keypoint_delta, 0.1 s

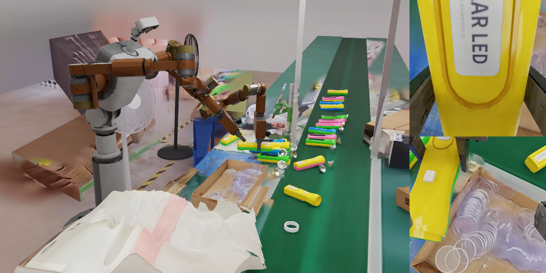R 169 648 1781, 66 74 8, 13 0 -99, 72. L 257 716 1832, -1 100 0, -4 0 -100, 45. Camera 861, 0 34 94, 100 0 0

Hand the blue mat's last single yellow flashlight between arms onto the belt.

R506503529497501506499501497 L525496496509500518491500483
